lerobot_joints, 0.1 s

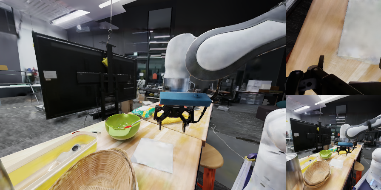R joints 2 -41 36 -150 20 115 67, 282 226 100, 4 -5 -100, 71 70 -1, 89. Camera 70 540 311, 79 -59 -18, -60 -80 2
{"j1.pos": 2.2, "j2.pos": -40.7, "j3.pos": 35.7, "j4.pos": -150.4, "j5.pos": 20.5, "j6.pos": 114.7, "j7.pos": 66.9, "grip.pos": 100}

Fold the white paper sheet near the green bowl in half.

{"j1.pos": 2.1, "j2.pos": -39.9, "j3.pos": 37.3, "j4.pos": -148.6, "j5.pos": 23.1, "j6.pos": 113.4, "j7.pos": 72.2, "grip.pos": 100}
